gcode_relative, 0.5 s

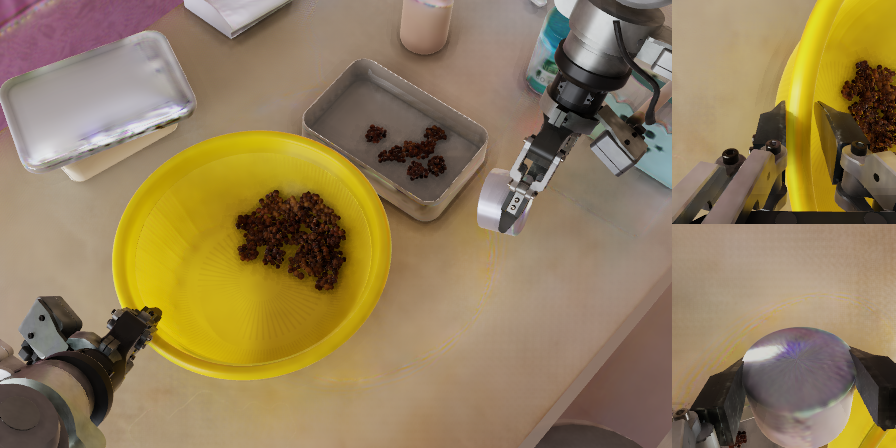R 286 -228 115, -6 39 -92, -18 90 40, 64. L 480 124 88, 35 -54 -77, 0 -82 57, 20. Camera 139 200 853, 33 -34 -88, -72 -70 0

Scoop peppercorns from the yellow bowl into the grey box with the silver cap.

T1 G91 G1 X-26.6 Y5.6 Z-12.6 A-2.9 B-10.7 C17.8 S23.2
T2 G91 G1 X0.0 Y0.0 Z0.0 A0.0 B0.0 C0.0 S0.0
